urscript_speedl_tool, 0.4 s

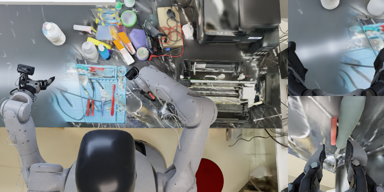R 30 1411 220, 2 100 -3, 69 1 72, 36. L -495 1311 276, 17 62 76, 98 -1 -20, 121. Camera 1484, 0 99 13, 100 0 0

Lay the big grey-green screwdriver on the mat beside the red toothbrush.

speedl(in_tool([-0.012, 0.025, 0.015, 0.01, -0.01, 0.25]), a=5) # right
rq_move(178) # right
speedl(in_tool([0.000, 0.000, 0.000, 0.00, 0.00, 0.00]), a=5) # left
rq_move(0) # left
